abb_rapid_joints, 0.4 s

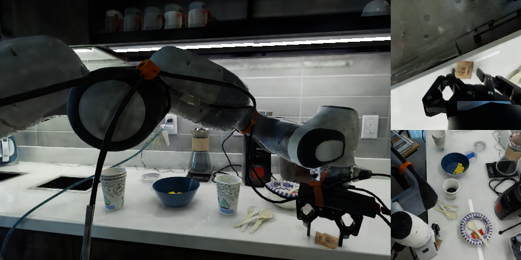R joints -13 64 1 -49 4 118 -39, 802 -157 8, 11 7 -99, -43 90 2, 66. Camera 253 -405 347, 51 85 -10, 86 -52 0
MoveAbsJ [-13.2,63.8,1.1,-49.2,4.2,118.4,-38.5], vmax, fine, tool0;
g_MoveTo 66.2;

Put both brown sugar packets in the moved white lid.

MoveAbsJ [-13.6,65.8,1.6,-46.6,4.4,119.2,-39.7], vmax, fine, tool0;
g_MoveTo 65.8;
